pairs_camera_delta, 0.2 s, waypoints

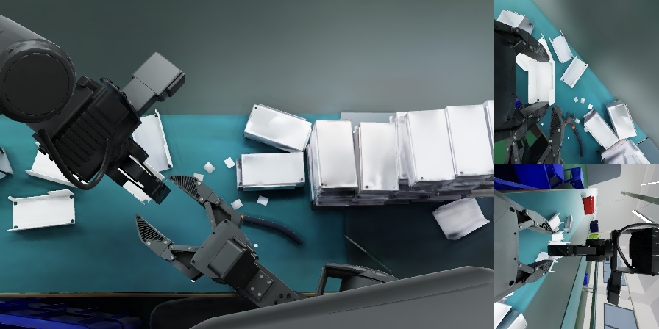R -127 46 743, -76 -53 38, 63 -76 18, 68. L -170 12 769, 0 23 97, 78 61 -14, 98. Camera 836, 0 -22 -97

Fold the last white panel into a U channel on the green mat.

R: position x=+22 y=+19 z=+1 rotation rx=-0.5 ry=+0.6 rz=-0.2 grip=+2 | L: rotation rx=-0.1 ry=+0.1 rz=+0.0 grip=-11
